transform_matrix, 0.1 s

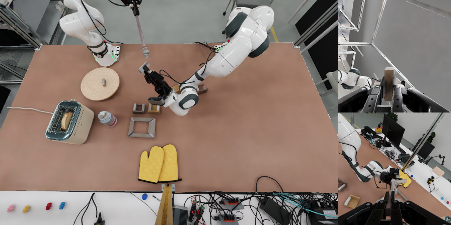R 226 -118 551, 77 30 -56, 56 -72 40, 8. L 409 -95 411, -34 -57 74, 38 64 67, 17. Camera 828 28 931, -35 -1 -94, 0 100 -1
right matrix: 0.290 0.564 0.773 0.226 0.622 -0.725 0.296 -0.118 0.727 0.395 -0.561 0.551; gripper: 0.008
left matrix: 0.860 0.377 -0.343 0.409 -0.510 0.642 -0.572 -0.095 0.004 0.668 0.745 0.411; gripper: 0.017

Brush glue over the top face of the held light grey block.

right matrix: 0.307 0.562 0.768 0.212 0.614 -0.734 0.291 -0.128 0.727 0.382 -0.570 0.556; gripper: 0.000
left matrix: 0.861 0.379 -0.338 0.409 -0.508 0.641 -0.576 -0.095 -0.002 0.668 0.744 0.407; gripper: 0.000
